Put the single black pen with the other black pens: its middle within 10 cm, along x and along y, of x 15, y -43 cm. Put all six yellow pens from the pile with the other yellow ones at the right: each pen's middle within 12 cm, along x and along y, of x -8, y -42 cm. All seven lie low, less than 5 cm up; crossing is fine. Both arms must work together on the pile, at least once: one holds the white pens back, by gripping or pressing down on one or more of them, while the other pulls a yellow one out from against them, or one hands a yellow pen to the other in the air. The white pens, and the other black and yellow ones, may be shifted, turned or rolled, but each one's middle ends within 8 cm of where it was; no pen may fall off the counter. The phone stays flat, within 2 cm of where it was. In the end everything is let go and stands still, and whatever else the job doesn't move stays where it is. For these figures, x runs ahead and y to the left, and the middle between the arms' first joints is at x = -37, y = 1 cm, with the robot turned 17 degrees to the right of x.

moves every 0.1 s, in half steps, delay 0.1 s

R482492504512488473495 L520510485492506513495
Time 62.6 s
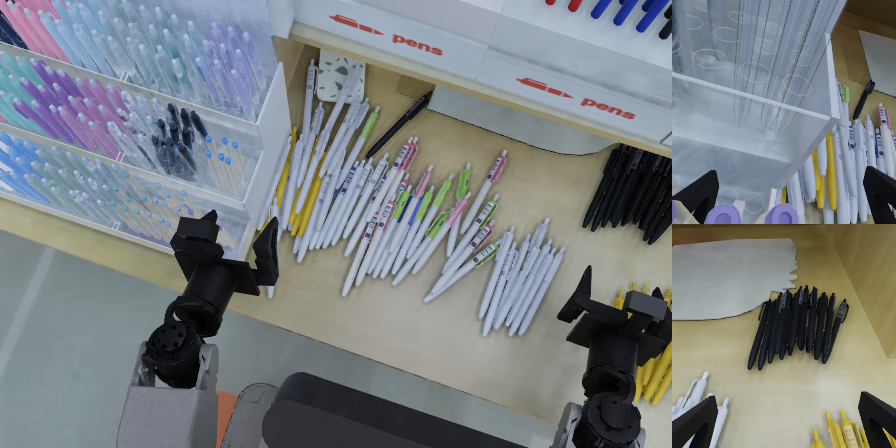C576 R599775298530539587594501467089e543760149 L474774319530538587594472480089e452749163

R466488505522476446495 L543520471485512526495
R453494503523470436490 L558526464480518530490e417502509
R459506497519472437493 L550530467481518532490e403510524
R460496501525472437491 L540540476478516535490e420520539
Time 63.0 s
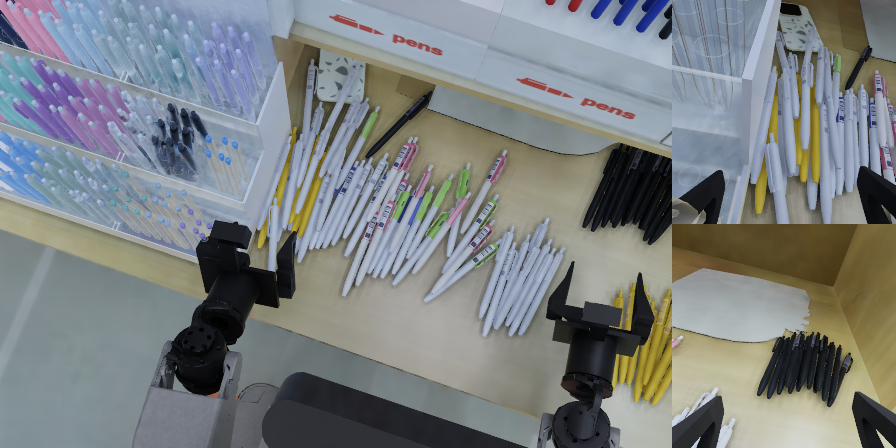C576 R591770300525511596592468479078e552758143 L481778314528553580596486476076e447749164

R459494503525472437494 L540544487477514531490e457528548
R458496506523470436491 L535540505479508520490
R456494508525470435494 L528540514482502516490
R461492511527472434491 L516526511491500509490
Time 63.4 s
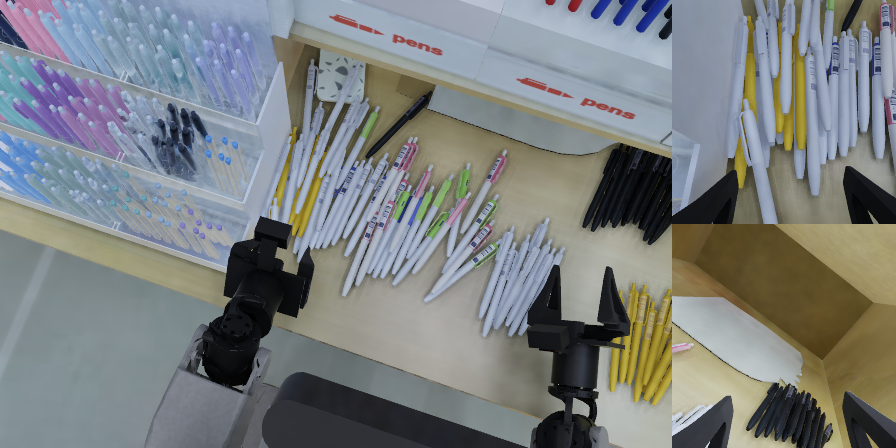C576 R582767301505484599571432486066e565757142 L487786312521569569596500471061e439753171

R462496513525472437494 L513508506496502501490e486510521
R461498515525470437491 L504504501500502500490e473504513
R463498515525470437494 L504502501500502500490
R457502523513474439491 L501502502500500500490
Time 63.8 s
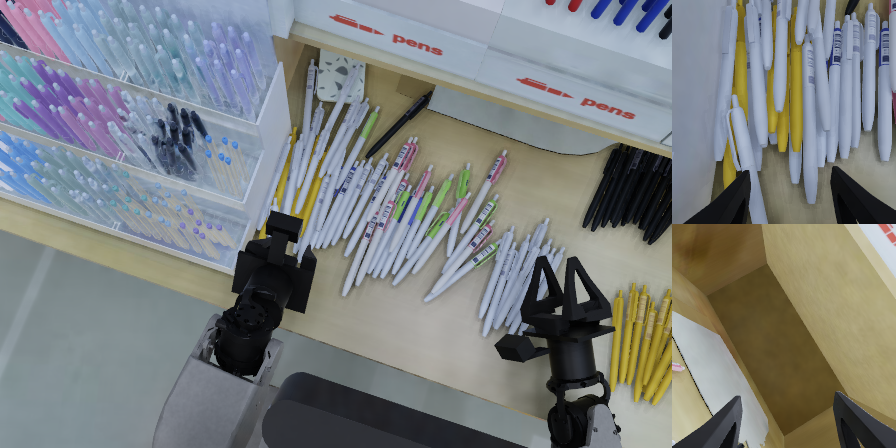C576 R573765304476470592537409480054e578757148 L488788313520570568596501471045e439755174

R451502529503476440494 L503502501500500500490
R435506540480484446493 L504502499500500500490e480502511
R458502533479494467500 L502500499500500500490e475502513
R453494535476498472500 L504500501500502500490
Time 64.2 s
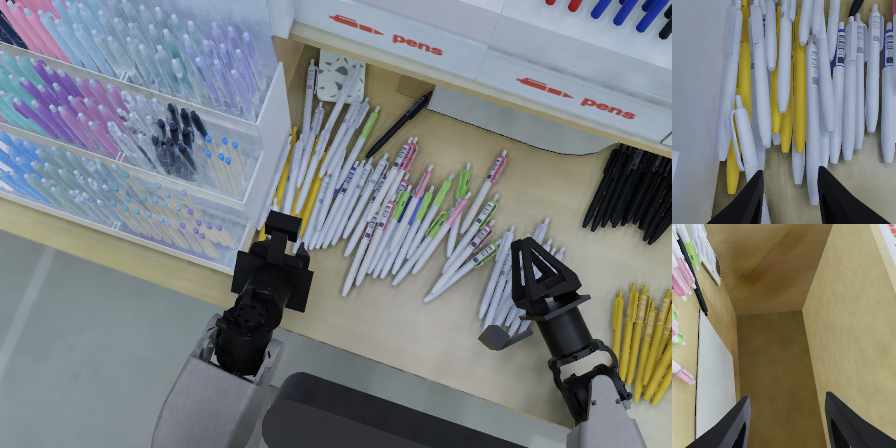C576 R563766311457489590505401491045e588758155 L489788312521570568596499471029e438755175

R460504526477498476500 L499500503500500500490
R449510536472498472500 L500500500500500500492
R465508533477498476500
R461504549475498470500
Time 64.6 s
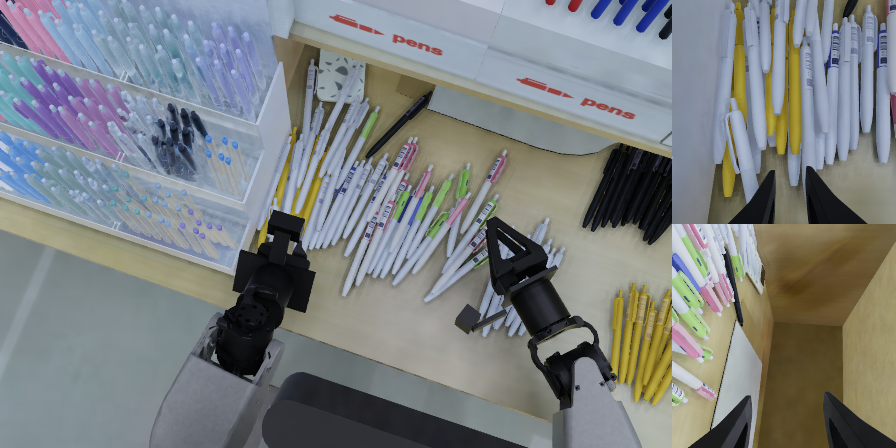C576 R554770318457516589486402511045e589760162 L489788313521570568596500470018e435755176

R466504537480498477500 Le480500509
R456504544477498474495 Le476500510
R466502539480500477495
R458508544476500472494
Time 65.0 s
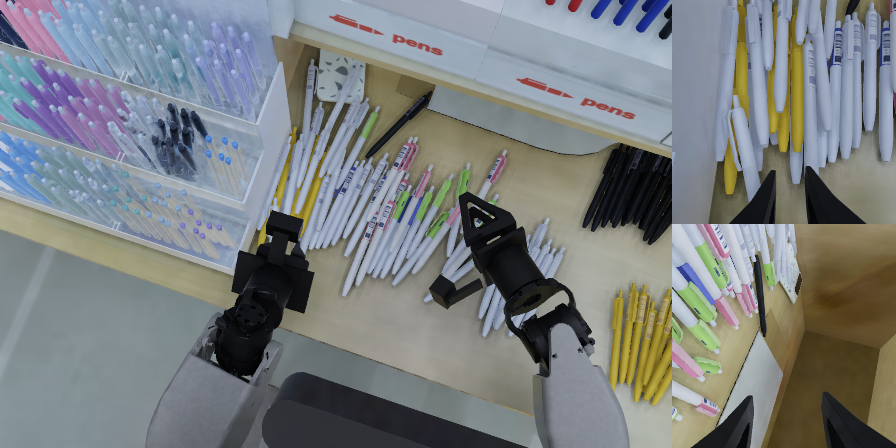C576 R545773325461540583469410529040e588763174 L488788313520570568596501471018e433756176

R463506542479500475500
R459506547477498474494
R466506543477498476495
R461512549474498473500 Le482502510
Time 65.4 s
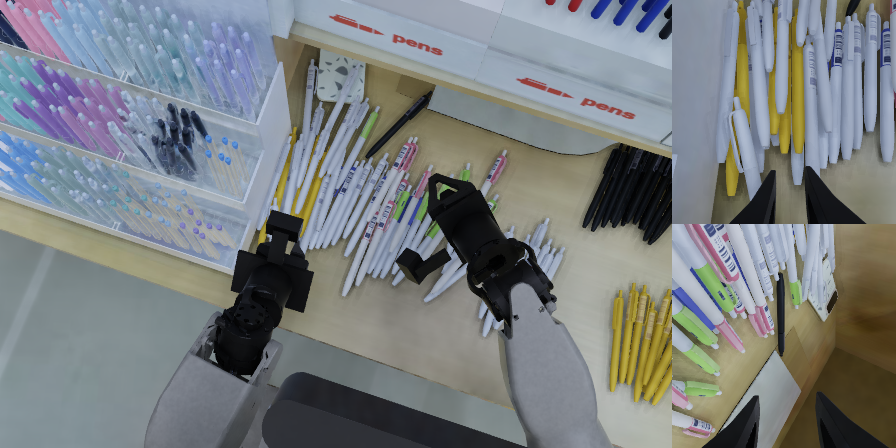C576 R538776333470561573453424544033e584766191 L488788313521570568596500471018e432756177

R462506544477500476500 Le478500511
R456510551474498473500
R462508544477498476500 L496500501
R458512550473498471500
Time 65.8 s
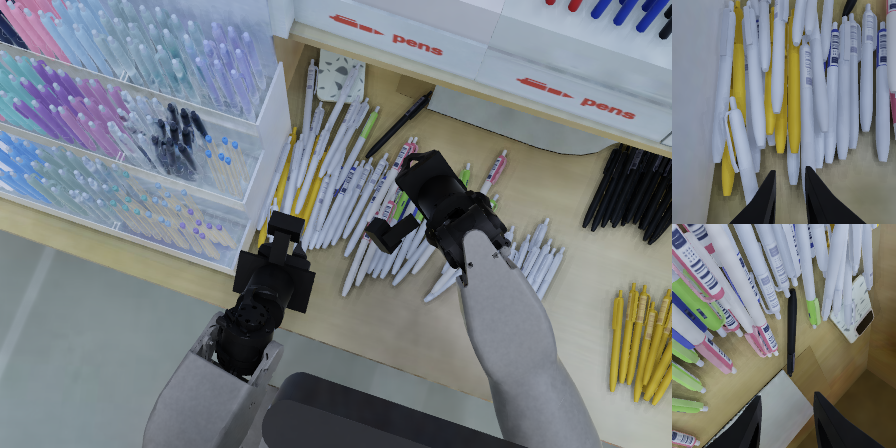C576 R529779340482578559440443557033e577766211 L489788313521570568595500470018e430756178

R462508544477498474500
R465520547477498474495
R472536549474498473495 Le478500511
R487532530481498481500 Le480500511
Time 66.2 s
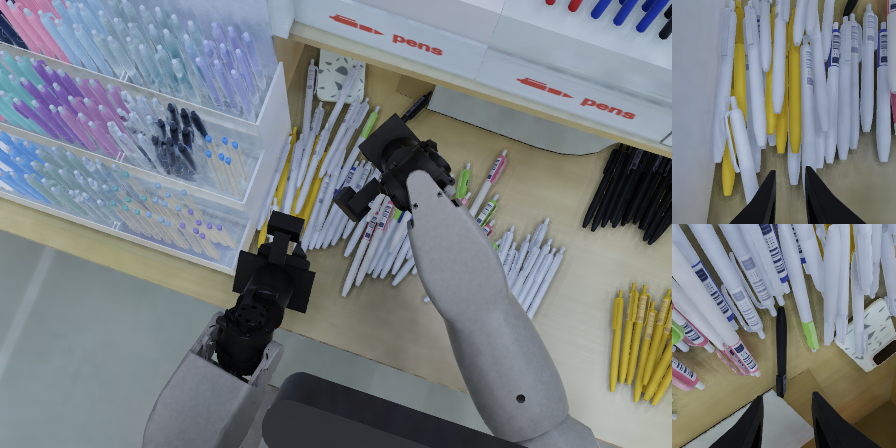C576 R523783349497590544431467565028e569764227 L489788313520570568596499472018e430756178

R494508515494498496500
R503496501
R511510494
R511512494
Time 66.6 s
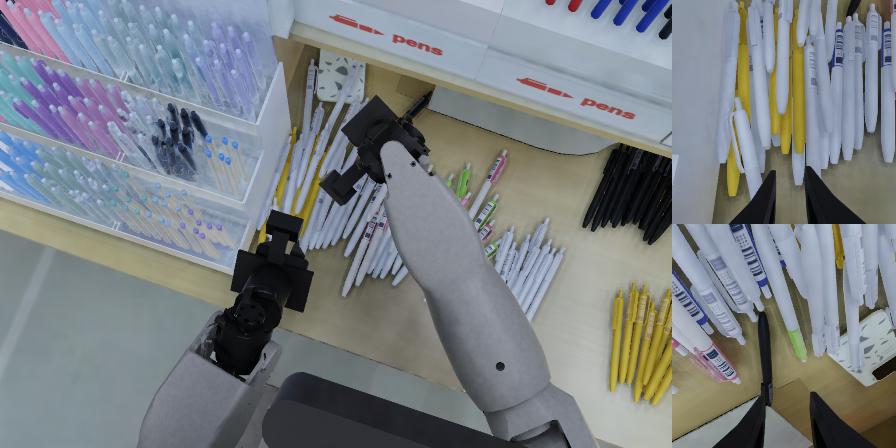C576 R520782352499590543430468564028e565762234 L488788313521570568596501470018e428756179

R506512494
R507510496
R505506496
hold
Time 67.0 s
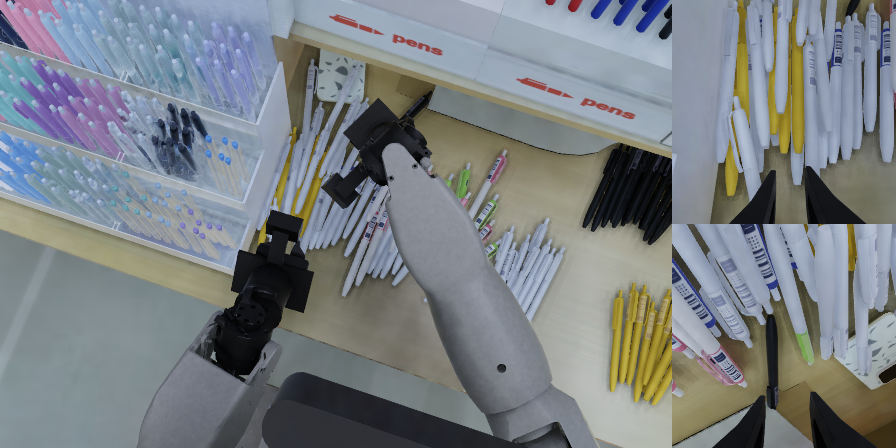C576 R521783351499591542430469564028e566762233 L488788313521570568596500471018e428756179

hold
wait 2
R505516509497502497495 L509512508500500500495
R513534519494502494495 L515524514500500500495
R516544522492502494494 L513530513500500500492
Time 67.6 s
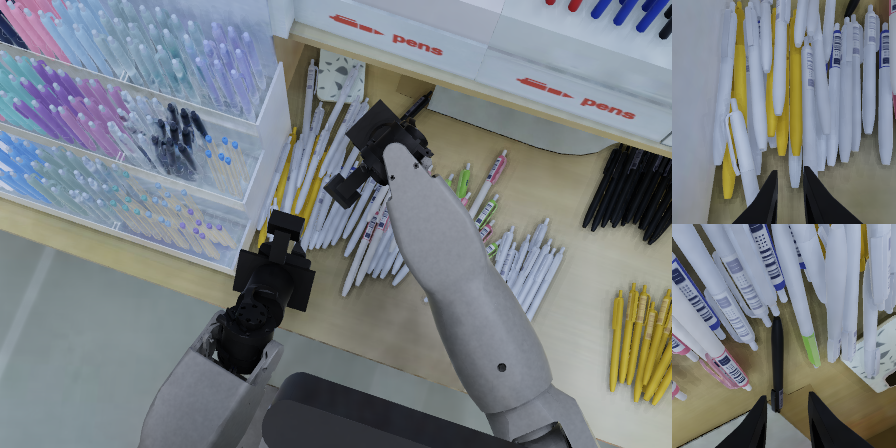C576 R523788351501592539430473566023e566762234 L490790314521570568595500470013e428756180

R515536525492502494500 L503526509500500500493
R504530518 L499516504500500500495e484502514
R496528512 L498508501498500501495e481500513
R497524503
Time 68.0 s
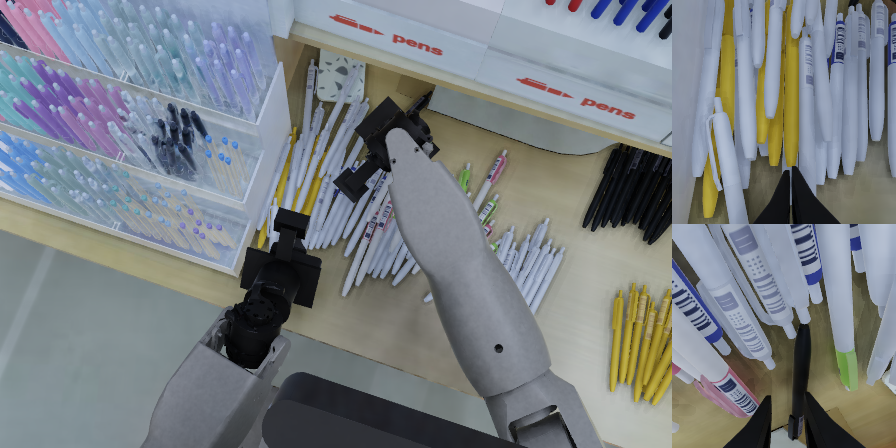C576 R526795355504593536430477568020e566761236 L491794315522571567596499471000e428757182

R498520501
R496514501
R497516499
R497510499 L500500500500500500514e484500508
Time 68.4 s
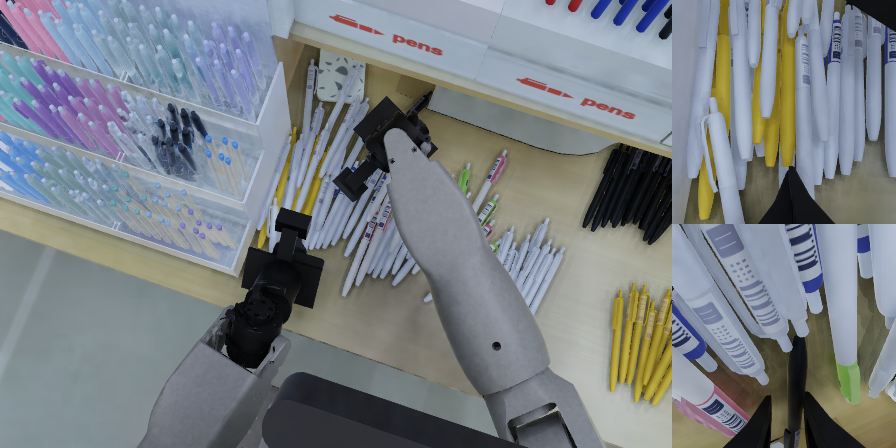C576 R525797356503593537430476567020e566761237 L491794315521571568596499471000e426757183

R497508499 L500500500500500500510e484500508
R497508499 L498500501501502502508
R497508499 L500498500
R497508499
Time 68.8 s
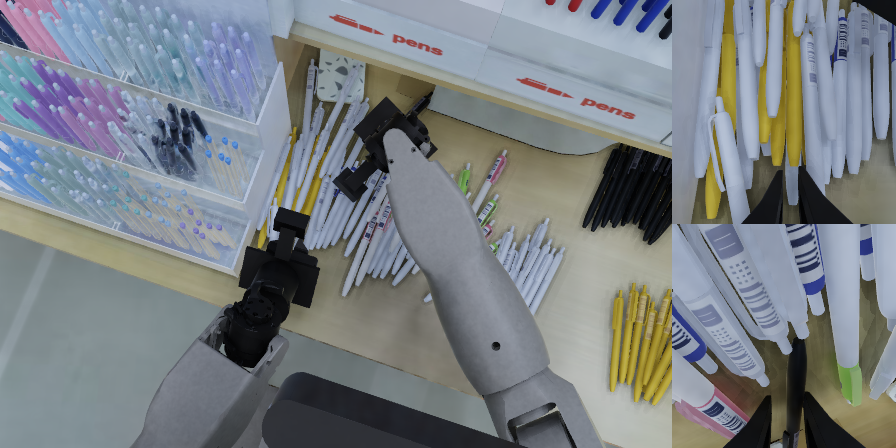C576 R525797356504593537430476567020e565761237 L490794315521571568596500471010e425757184

R497506499
R497506499
R497506499
R497504499
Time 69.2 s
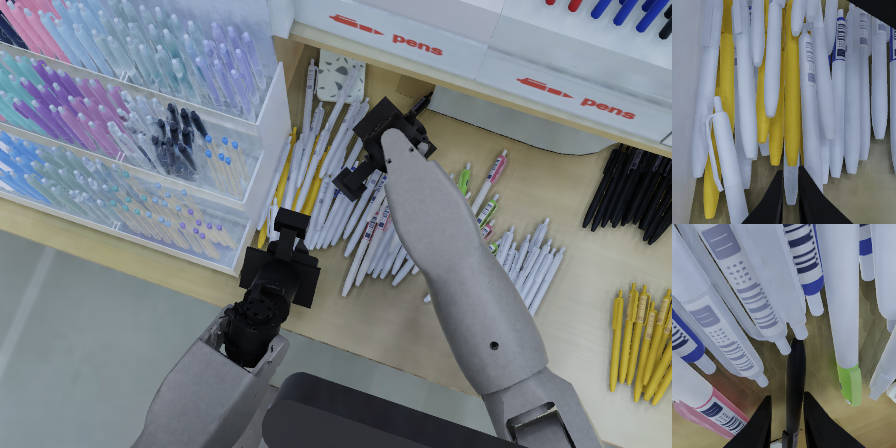C576 R525797356504593537430477567020e565761237 L490794315521571568596500470010e425758185

R497504499
R497504499
R497504499
R497504499
R497504499
R497504499
R497504499
R497504499
R497504499
R497504499
R497504499 L504502511
R497504499 L507500521
R497504499 L508498531
R497504499 L508500529
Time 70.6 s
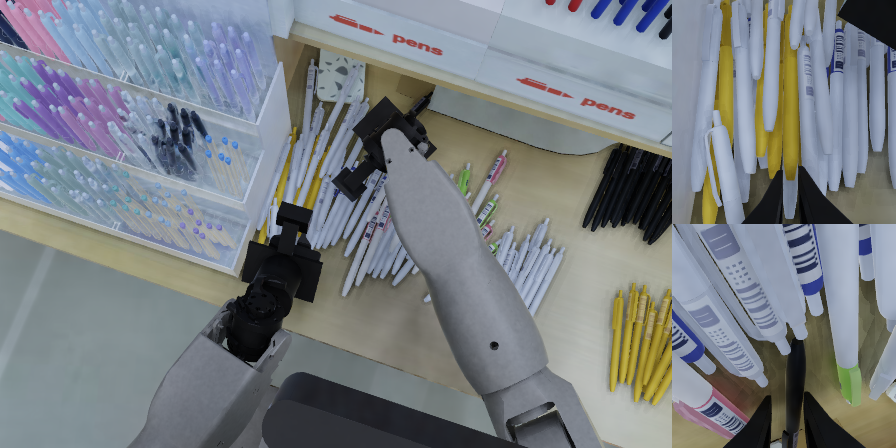C576 R525797356504593537430477567020e565761237 L492793318521570568595500470010e425759187

R497504499 L504508518e488508527
R497504499 L503514508e479502520
R497504499501500502495 L500512500500502500495
R497504499501500502495 L494508500501500502495
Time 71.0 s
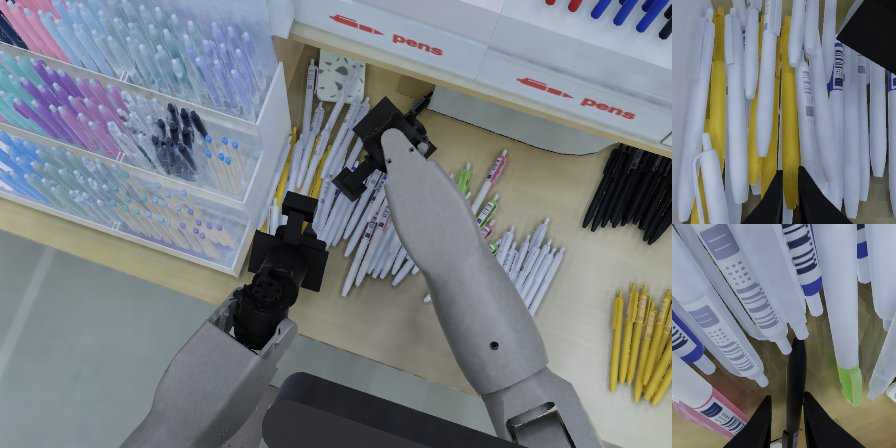C576 R525797356504593537430477567018e565761237 L493793321522570568596499470009e425760191

R497504499500500500491 L493506498499500503495
R499504496500500500492 L496506499498500501495
R499502498500500500494 L496506499498500501495
R499502498500500500495 L495506497499500503505
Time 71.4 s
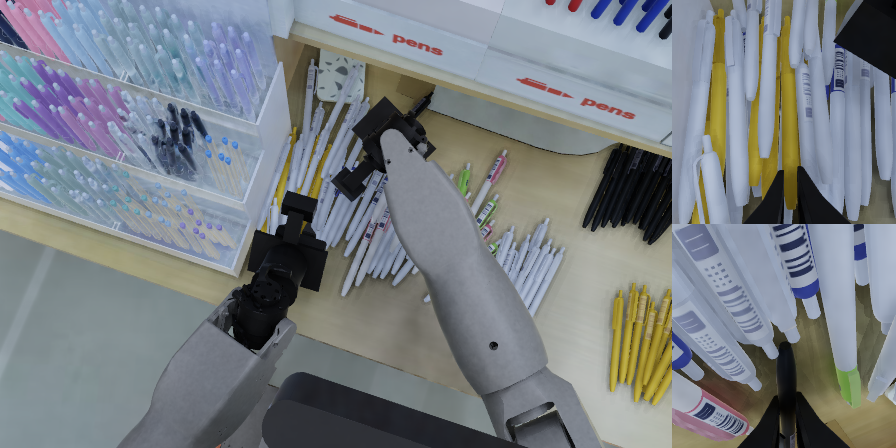C576 R525797356504593537430476567010e565761237 L493793321522570568596499470008e424760191

R501502497500500500495 L497506497
R499502498500500500495 L497506499
R502478493500500500505 L491488472
R504454488 L484472446
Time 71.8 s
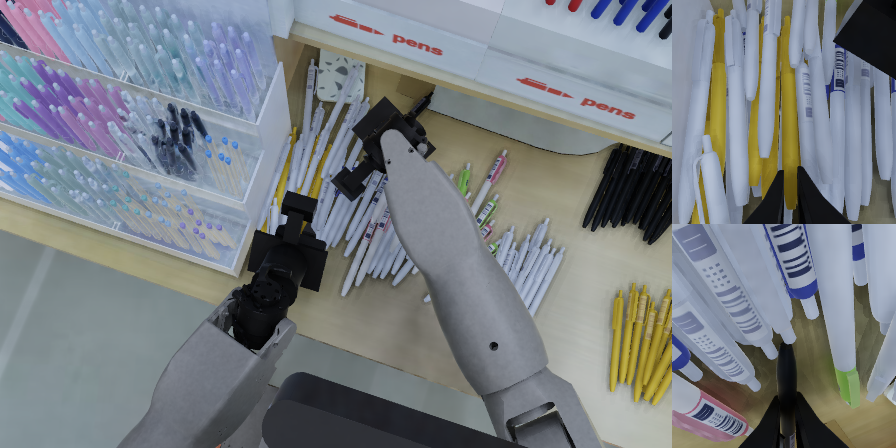C576 R525797356504593537430476567009e566761236 L493793320521570568596500470008e424759189

R515434480508502504500 L494444439
R520420483518502509500 L511420450
R520446489513500506500 L516438478e496494489
R514478497 L511470496504498494500e492498501
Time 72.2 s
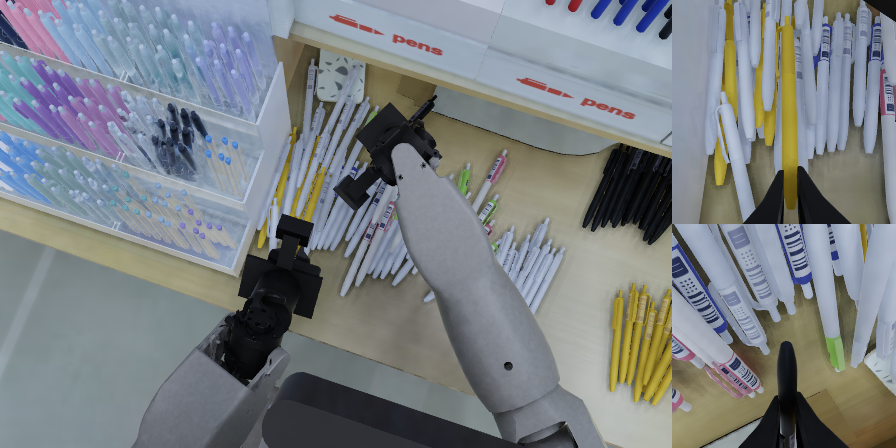C576 R527787350500591542431470566009e569762232 L492782310520571568596500471008e422756183

R506490504 L503496501
R499486509 L499496503
R499486509 L501492504
R498488507 L503492503
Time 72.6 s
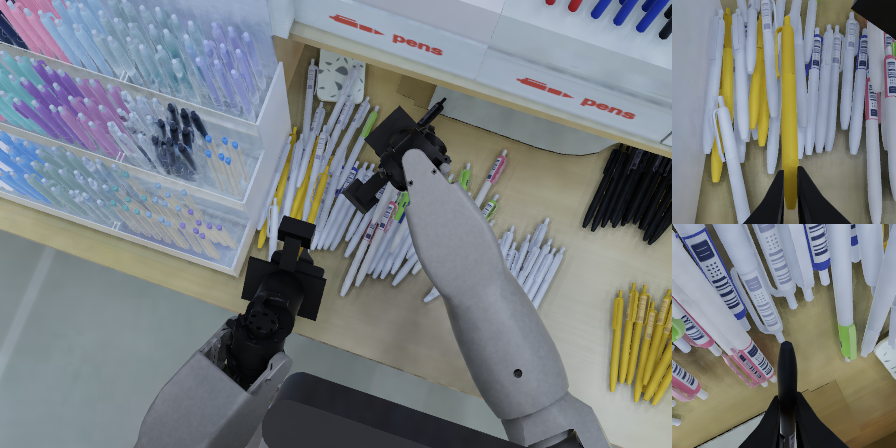C576 R528788350501591541431471566010e570762231 L492783310521571567596500471008e421756183

R499492504 L503494501
R501496504 L501496502
L501496502
hold
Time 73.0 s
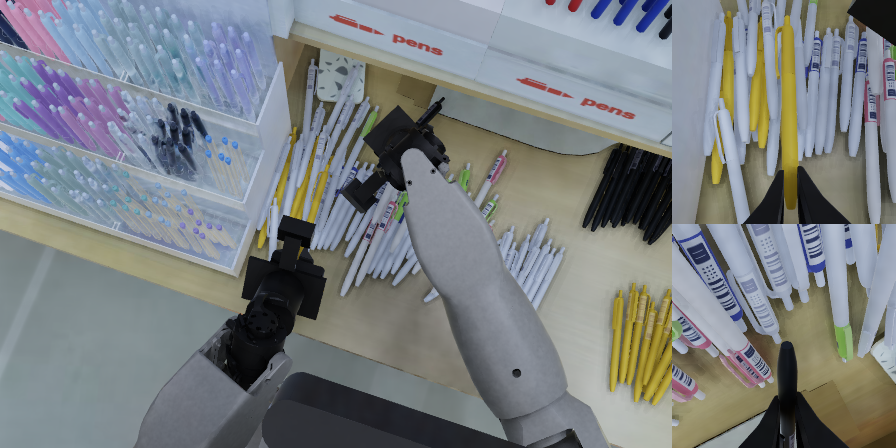C576 R528787350501591541431471566010e571762230 L492783310521571568596500471008e421756183

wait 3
R552498479498502494500
R602498458499504490500
R642502444497506486500
R656516437494508483500 Le475500519
R641514436495504485500 Le470500523
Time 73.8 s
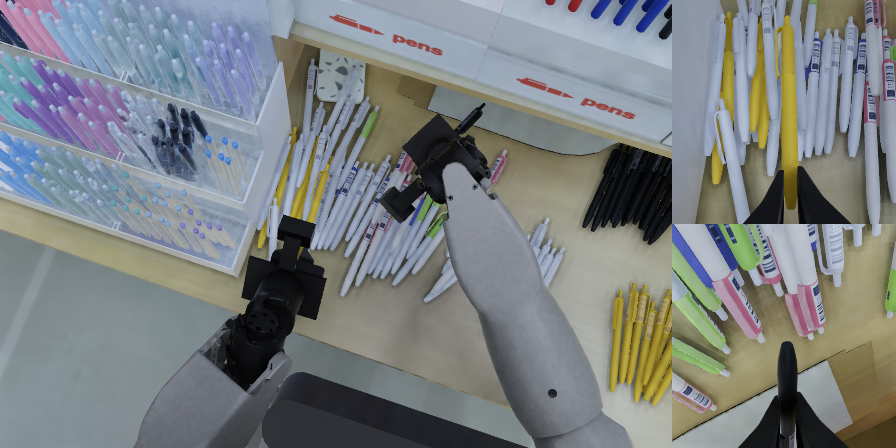C576 R550785343508591542432475569010e583762223 L492783310520571568596499472008e420756184

R630504440496502487500
R628504441496504487500
R634504441496504487500
R634510441496504487500 Le468498525
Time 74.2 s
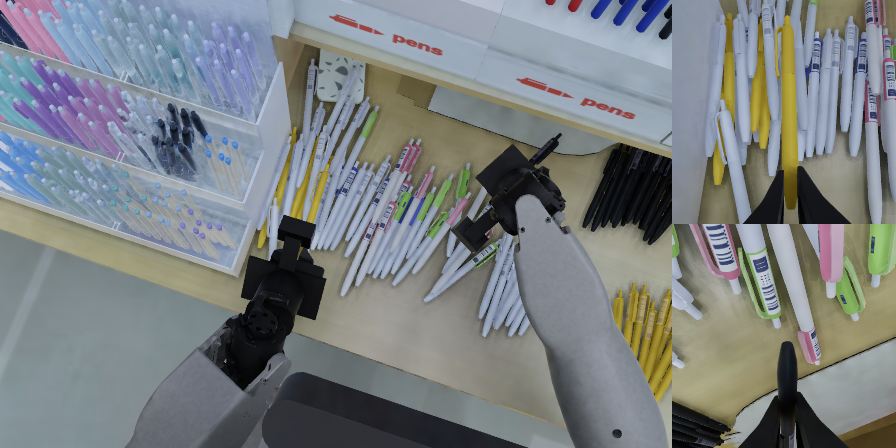C576 R573785333516590540432481570010e599759211 L492783310521570568595500470008e416755186

R639516441495504485500 Le461498530
R614538456496502489500e572466442
R590556468e554470455 L496500501
R553548482
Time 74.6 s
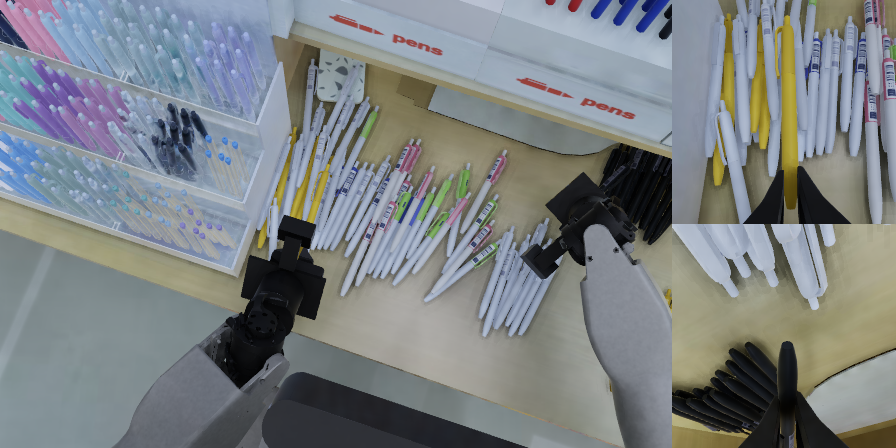C576 R595788326522589539432485572010e610755201 L492782310521570568595500470008e413755189

R521534487 Le472498524
R497514497498500501514 Le470496525
R495506497500500500512
R499502498500500500508 L495498504
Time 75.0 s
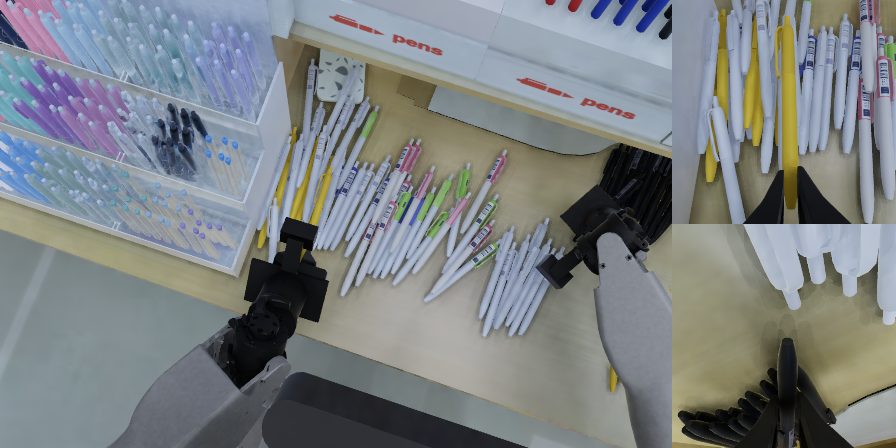C576 R599794324523590538432487572020e613753198 L492783310521570568595500470008e411755191

hold
hold
hold
R488468489 L520478496500514500500
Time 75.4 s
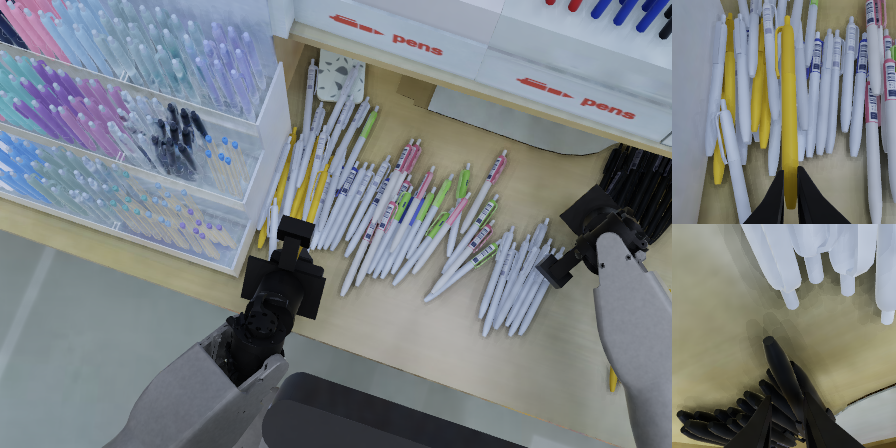C576 R599794324523590538432487572020e613753198 L492782310521570568596500471008e409755193

R472434480 L541456491500526500500
R441436473518500515500 L552448491500536500500
R424454475535502530500 L550454498503536501500e437496603
R417486460536504532500 L547468497503544501500e409480633
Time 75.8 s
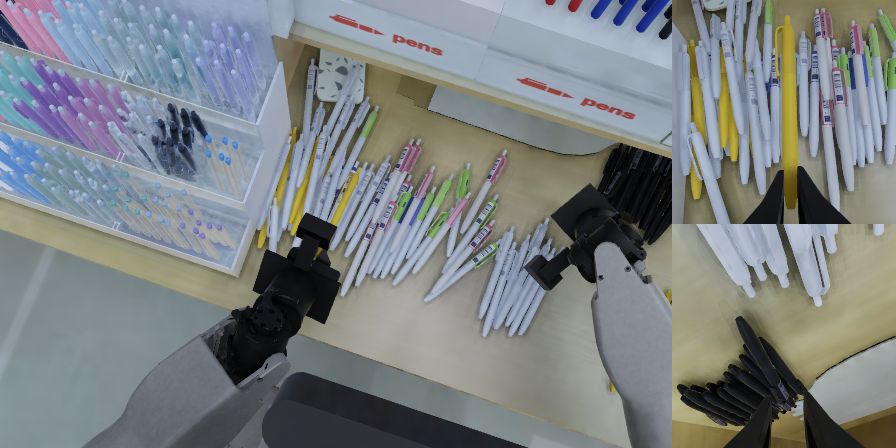C576 R589780322513585551435469569020e612754193 L502774307535570562588498452008e404755202

R442508460520502521500 L526482502503532503500e421476611
R440506465522502522500 L524486503503540503500e416462627
R458496480518502517500 L515492506503528503500
R447486480526504521506 L525492504503536503500e438458618
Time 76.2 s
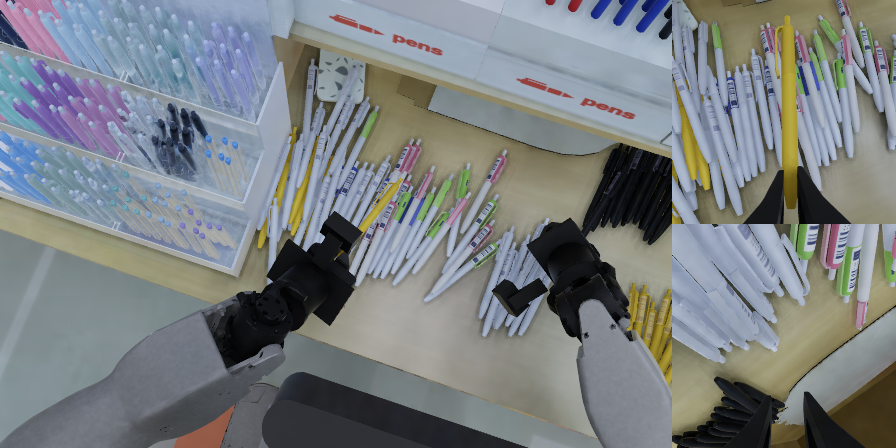C576 R578780316502577564441449563020e609755179 L508771307548570553575499434008e392751221

R456496483518502517506 L518496503501526502500e451462599
R440500471522502522500 L531494498500538500500e449450625
R455500479516502516500 L509496514506524504500
R437492475525504523500 L518492517506532504500e470454605
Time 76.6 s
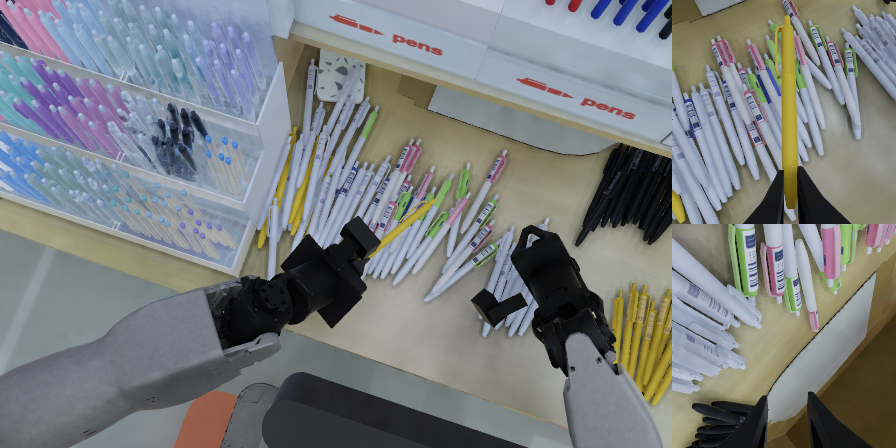C576 R568778313493565575450432554025e603755168 L513770306557570542560499420008e384744239

R418490468536504532500 L537494503501546502500e477448621
R401486461542504539505 L533494497498538501500e480450606
R391498452539504542505 L509492516505520503500e481456582
R396498454539504540505 L499494522505508503500e485466556
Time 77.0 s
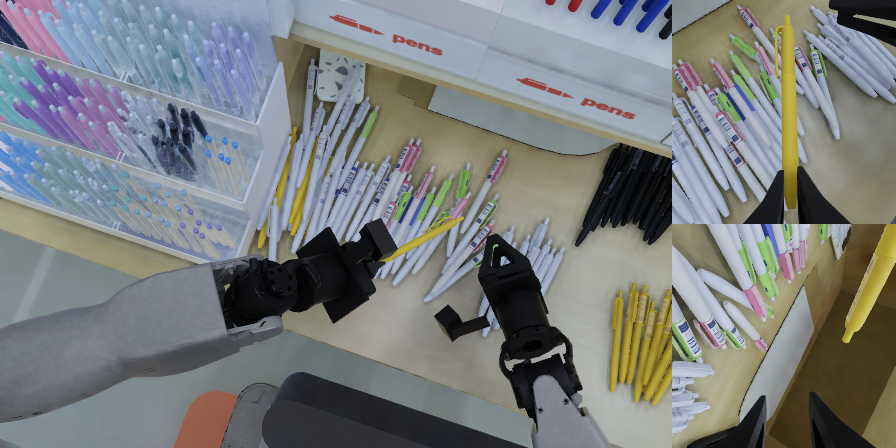C576 R551773308482537591471410531029e593756155 L519769305565570531544499410008e381739252

R405494460538506538500e424500441 L495498510
R409498461538506538500 L495504504
R408494463538504538500 L499506498
R447504480520504523500 L499504498e494484519
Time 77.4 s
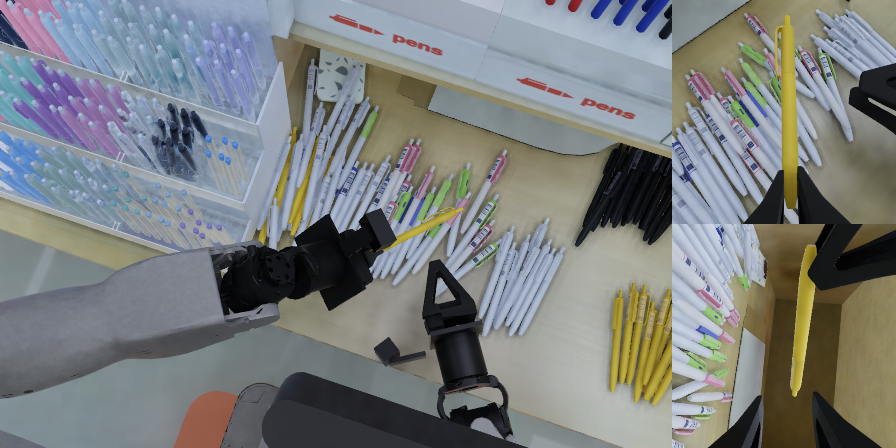C576 R533769301479501598497400501031e579756145 L518769306564570531543500410008e379735258

R481510494503502508500 L497504499e494484519
R504504501 L497498503
R509502503 L495498510
R505502503 L501504496
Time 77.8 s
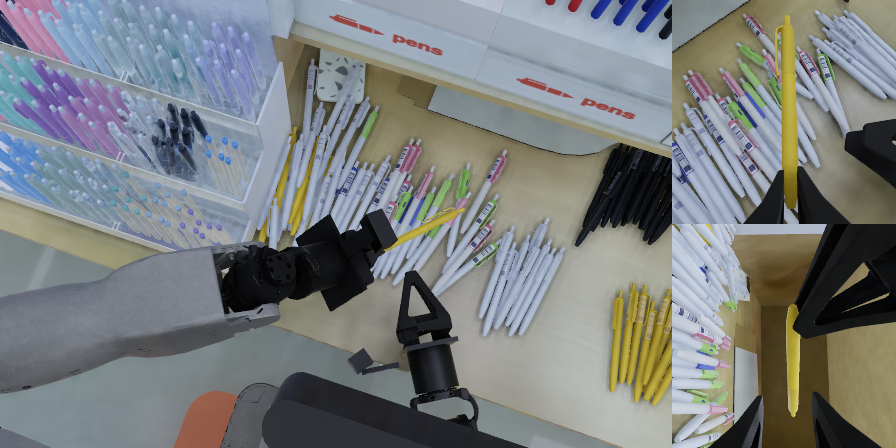C576 R529771299480499598501400499031e573756144 L518768307564570532544501410008e379734259

L500504494
hold
hold
hold
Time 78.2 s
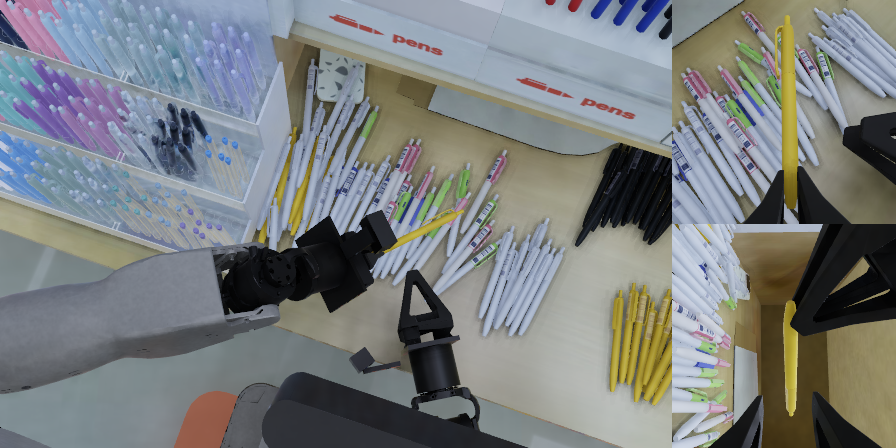C576 R529771300480499598501400500031e574757145 L518769306564570531543500410008e379734259

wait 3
R505498522
R510494543500498500500
R510492556502496499495
R507490559502496499495
R497494554500498500492
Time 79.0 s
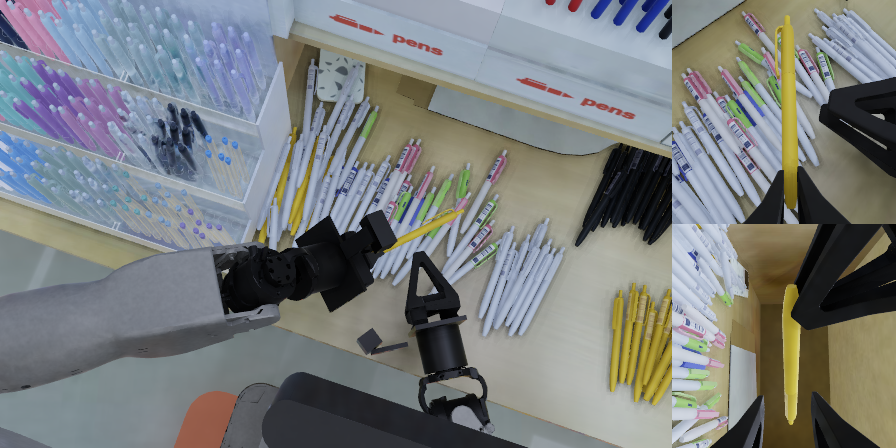C576 R531771307479500598500400500028e575759150 L518769306564570531543500410008e379734259

R489496550
R489496529503498501490
R493498511503498501490
R494500500500498500491
